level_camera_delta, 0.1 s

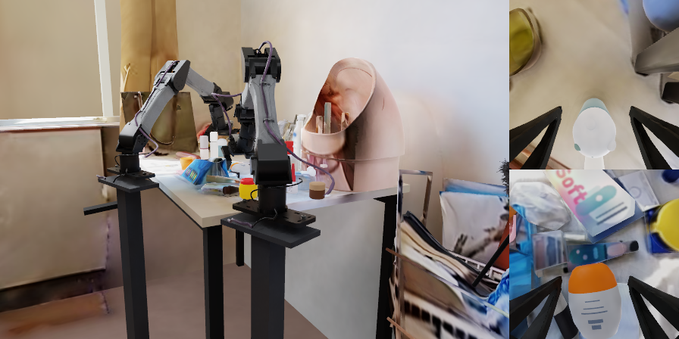R -52 277 1388, -20 85 49, 93 1 37, 90. L -141 253 1765, 13 92 37, 95 -1 -30, 90. Camera 305, 0 20 98, 100 0 0

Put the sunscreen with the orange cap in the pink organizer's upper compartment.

R503505493497502499500 L497504494498501502500
